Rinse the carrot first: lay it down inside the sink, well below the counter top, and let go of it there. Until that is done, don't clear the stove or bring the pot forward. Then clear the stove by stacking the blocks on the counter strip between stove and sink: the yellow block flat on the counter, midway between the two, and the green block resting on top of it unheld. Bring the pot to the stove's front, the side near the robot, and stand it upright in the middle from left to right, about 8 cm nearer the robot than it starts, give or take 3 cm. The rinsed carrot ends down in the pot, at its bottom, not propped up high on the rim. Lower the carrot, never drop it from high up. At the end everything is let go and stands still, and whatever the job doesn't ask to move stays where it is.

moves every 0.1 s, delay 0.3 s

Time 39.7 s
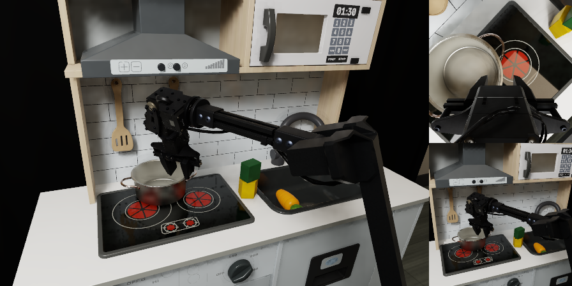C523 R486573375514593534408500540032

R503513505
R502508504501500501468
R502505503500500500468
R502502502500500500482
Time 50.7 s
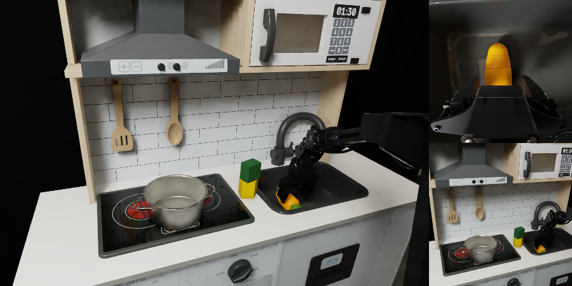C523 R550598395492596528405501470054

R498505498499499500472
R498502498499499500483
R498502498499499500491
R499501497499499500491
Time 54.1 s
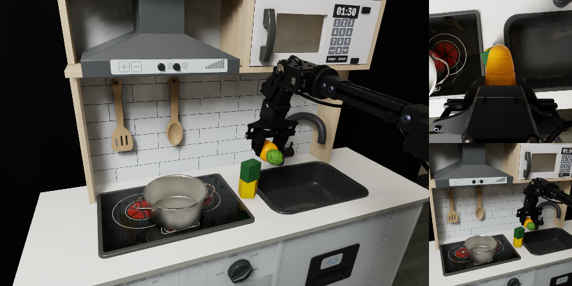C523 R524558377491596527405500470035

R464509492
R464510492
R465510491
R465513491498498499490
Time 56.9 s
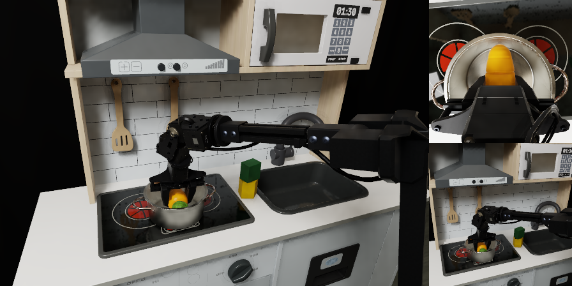C523 R484581366490596526405499469035

R500505500
R500503500
hold
hold
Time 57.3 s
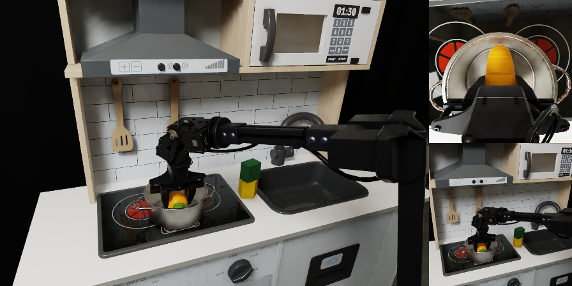C523 R484582366491596526405499469035

hold
hold
R500500501500500500514
R500500500500500500514
R500500500500500500510
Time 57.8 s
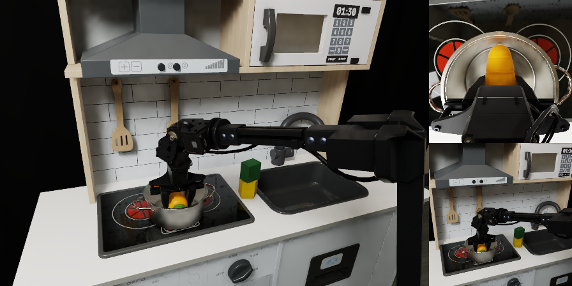C523 R484583366491596526405499469035

hold
hold
hold
hold
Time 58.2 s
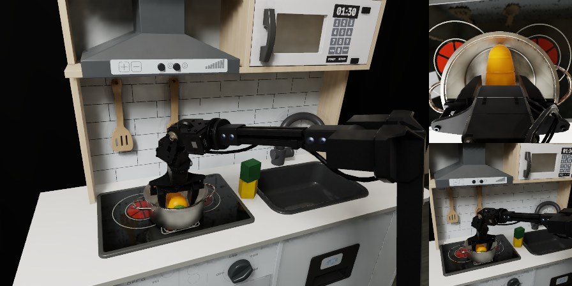C523 R484583366491596526405499469048

R500488499
R500476499
R502465497
R503460495
R511458489501499501507
R517459484501499502507
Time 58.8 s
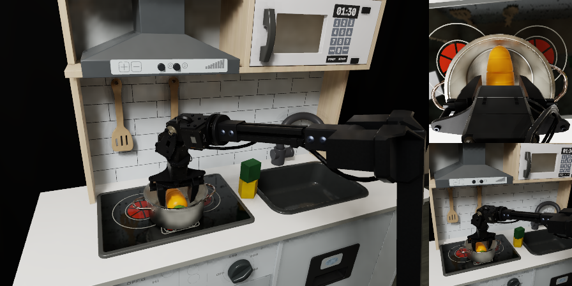C523 R485579366493597525405501470048

R522462480501499502505
R524465479
R516478485
R506488493
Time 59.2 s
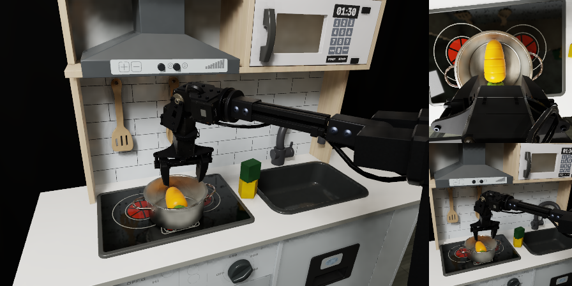C523 R490564362492596527404500470054

R502496496
R502498497
R502497497
R502497497
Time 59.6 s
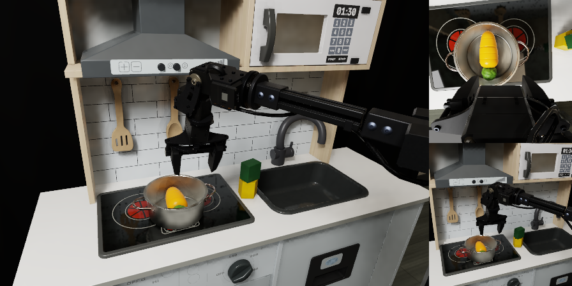C523 R493559359491596527405499470055

R502498498
R501498498
hold
hold
hold
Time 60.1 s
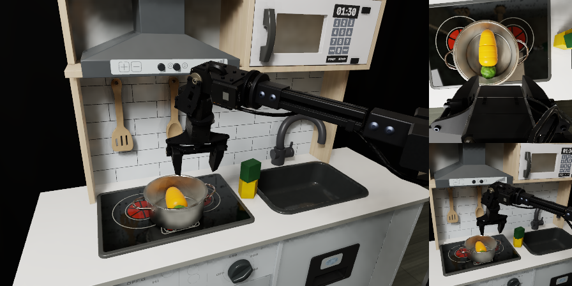C523 R494559358491596527405500469055

hold
hold
hold
hold
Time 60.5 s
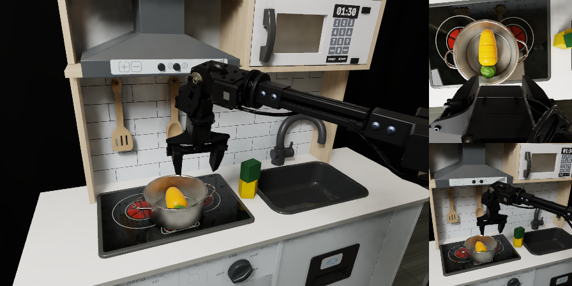C523 R494559358491596527405500469055

hold
hold
hold
hold
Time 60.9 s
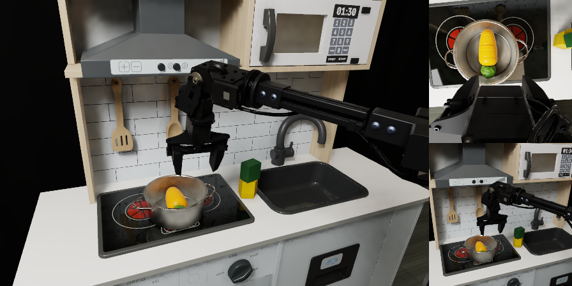C523 R494559358491596527405500469055

hold
hold
hold
hold
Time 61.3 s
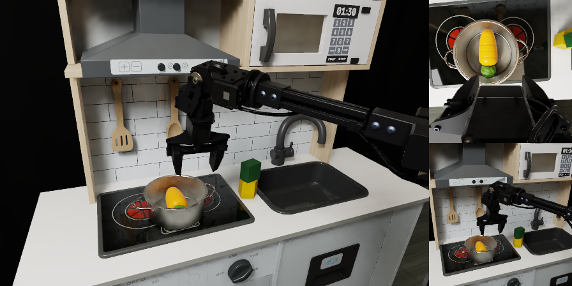C523 R494559358491596527405500469055

done
